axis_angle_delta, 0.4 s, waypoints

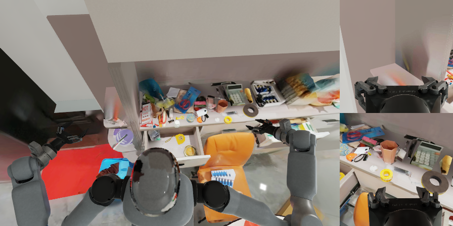R 428 -520 119, 64 38 -67, 56 -82 8, 74. L 304 453 210, 89 -38 -26, -40 -92 1, 102. Camera -84 -32 1027, 52 1 -86, 6 -100 2

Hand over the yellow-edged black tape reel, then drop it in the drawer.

right position: 10.0 -5.2 -5.2; rotation: -0.57 0.73 0.37 19.4; gripper: 5.2
